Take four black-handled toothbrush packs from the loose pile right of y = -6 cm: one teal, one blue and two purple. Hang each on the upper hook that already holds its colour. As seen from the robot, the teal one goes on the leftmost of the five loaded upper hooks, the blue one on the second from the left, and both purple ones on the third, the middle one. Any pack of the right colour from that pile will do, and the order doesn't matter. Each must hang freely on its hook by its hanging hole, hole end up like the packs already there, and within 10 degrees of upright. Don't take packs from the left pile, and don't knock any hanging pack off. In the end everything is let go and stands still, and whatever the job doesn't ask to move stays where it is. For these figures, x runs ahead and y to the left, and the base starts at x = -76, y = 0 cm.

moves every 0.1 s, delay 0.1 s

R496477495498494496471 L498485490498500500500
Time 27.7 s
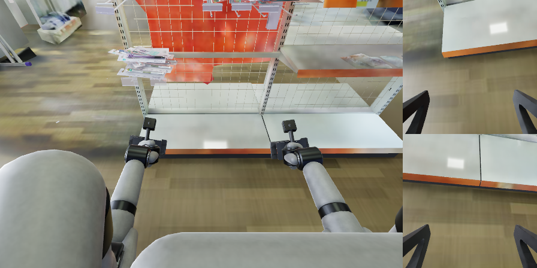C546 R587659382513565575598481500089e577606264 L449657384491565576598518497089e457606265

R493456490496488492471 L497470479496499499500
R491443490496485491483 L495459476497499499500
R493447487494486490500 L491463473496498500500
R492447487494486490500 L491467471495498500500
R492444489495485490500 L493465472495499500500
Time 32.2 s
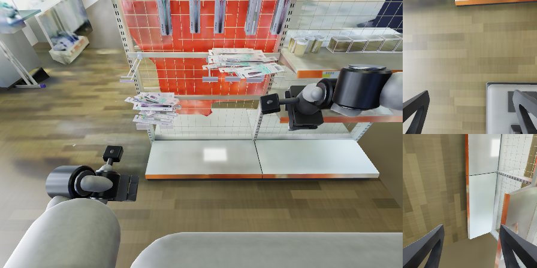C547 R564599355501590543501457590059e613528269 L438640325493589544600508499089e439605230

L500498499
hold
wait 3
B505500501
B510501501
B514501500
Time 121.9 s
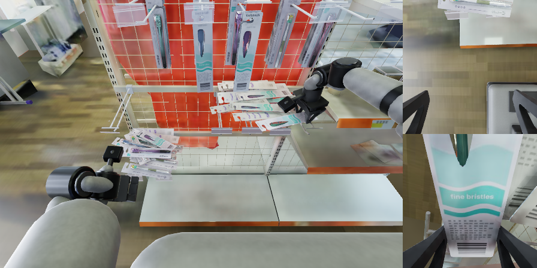C546 R595625386514599504470500595050e593552296 L438640322492589544600509500089e441605227

R500499500500500500495
R500499500500500500495
R500499500500500500495
R500499500500500500495
R500499500500500500495
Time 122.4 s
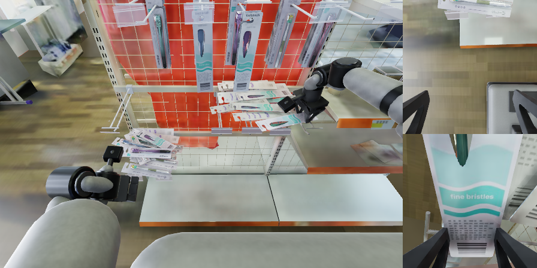C546 R595625386514599504470500595046e594551296 L438640322492589544600509500089e441605227

R500491497500500500509
R500484494
R501479492
R505478491
R504486494
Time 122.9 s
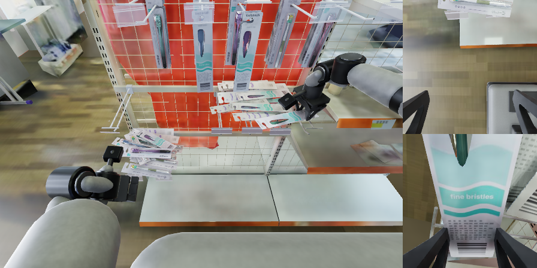C546 R594619384513599505469499595046e597549294 L438640322492589544600509500089e441605227

R502494497
R501499497
R501500497
R500500497
hold
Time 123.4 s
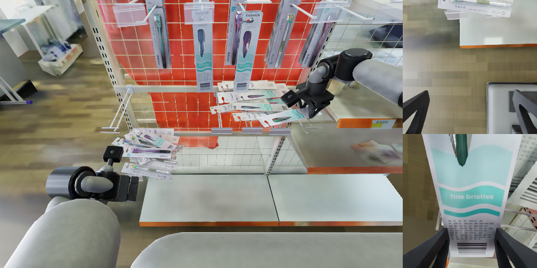C546 R594618384514599505469499595046e599547292 L438640322492589544600509500089e441605227

hold
hold
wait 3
R490486486507501501500
R479472472513502502500
R476472475513502503500
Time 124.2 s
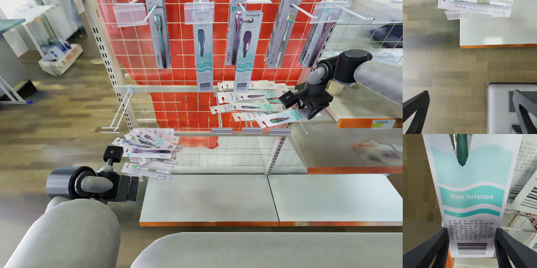C546 R587614378511599512470491595046e603545288 L438640322492589544600509500089e441605227

R482478486511504502500
R476483491510504503500
R480490494506501503500
R479490497506501503500
R474489498507504504500
